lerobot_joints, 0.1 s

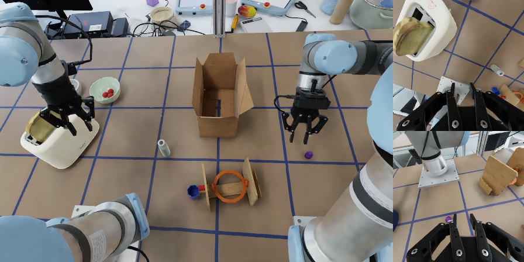R joints 85 -74 110 -88 -90 -173, 357 -271 90, -63 6 -78, 18 98 -7, 39. L joints -65 -72 -117 -96 95 1, 302 397 246, -28 -2 -96, 39 -92 -9, 41. Camera 1 -2 775, 49 10 -87, 6 -100 -8
{"right_j1.pos": 85.4, "right_j2.pos": -74.2, "right_j3.pos": 109.8, "right_j4.pos": -87.6, "right_j5.pos": -89.8, "right_j6.pos": -172.8, "right_grip.pos": 45, "left_j1.pos": -64.8, "left_j2.pos": -71.9, "left_j3.pos": -117.3, "left_j4.pos": -95.6, "left_j5.pos": 95.3, "left_j6.pos": 1.1, "left_grip.pos": 47}

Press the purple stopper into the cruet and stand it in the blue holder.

{"right_j1.pos": 84.7, "right_j2.pos": -70.9, "right_j3.pos": 108.1, "right_j4.pos": -87.0, "right_j5.pos": -92.5, "right_j6.pos": -178.1, "right_grip.pos": 45, "left_j1.pos": -62.6, "left_j2.pos": -71.6, "left_j3.pos": -116.6, "left_j4.pos": -94.4, "left_j5.pos": 95.9, "left_j6.pos": 8.7, "left_grip.pos": 47}
